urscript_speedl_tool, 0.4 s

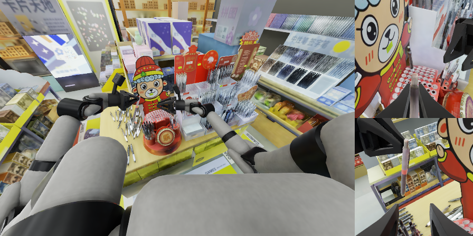R -89 373 473, -100 0 0, 0 28 96, 30. L -197 327 463, 64 38 66, 72 -1 -70, 8. Base. Camera 676, 1 71 71, 100 -2 0

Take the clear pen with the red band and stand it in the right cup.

speedl(in_tool([0.007, -0.015, 0.061, 0.07, 0.14, 0.04]), a=5) # right
rq_move(168) # right
speedl(in_tool([0.025, 0.029, 0.039, -0.15, 0.09, 0.07]), a=5) # left
rq_move(255) # left
set_base([0.000, 0.000, 0.000])
